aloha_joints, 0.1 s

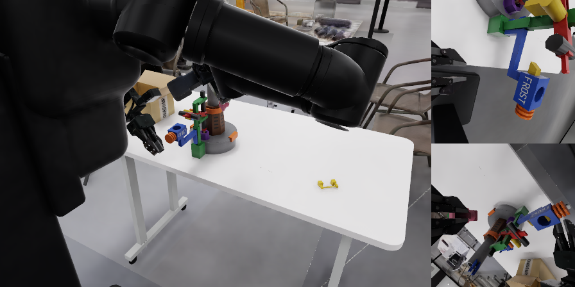R joints -54 -58 84 -143 58 30 68, 376 -86 258, 58 23 -78, 36 79 50, 10. L joints 108 124 55 -100 54 -1 -26, 288 118 58, -10 -73 -67, -96 -11 26, 20. Camera -345 -555 631, 70 48 -52, 56 -83 -1
[1.879, 2.168, 0.961, -1.741, 0.949, -0.014, -0.449, 0.18, -0.942, -1.020, 1.462, -2.494, 1.017, 0.521, 1.195, 0.09]

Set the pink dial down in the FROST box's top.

[1.879, 2.168, 0.961, -1.741, 0.949, -0.014, -0.449, 0.18, -0.969, -0.914, 1.487, -2.491, 1.113, 0.431, 1.357, 0.00]
